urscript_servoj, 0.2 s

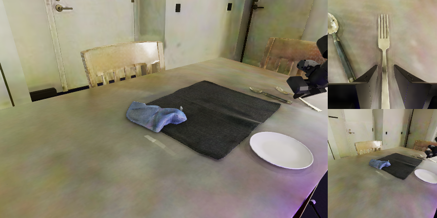R joints -43 134 94 -22 -9 -15, 413 -348 16, 44 -20 -87, -43 -90 0, 30. Camera 194 512 331, 66 -58 -47, -64 -77 3
servoj([-0.7470, 2.3374, 1.6408, -0.3915, -0.1498, -0.2665])
rq_move(166)

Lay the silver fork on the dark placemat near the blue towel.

servoj([-0.7477, 2.3463, 1.6390, -0.3824, -0.1518, -0.2699])
rq_move(167)
